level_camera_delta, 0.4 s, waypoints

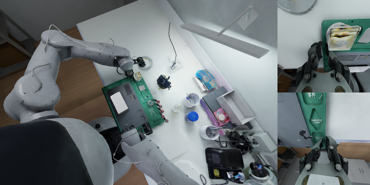R -37 881 -39, -3 100 4, 43 5 -90, 9. L -60 882 383, 8 100 4, 43 0 -90, 10. Camera 911, 0 96 28, 100 0 0

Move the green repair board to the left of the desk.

R502500502501500499511 L503498501500500499514
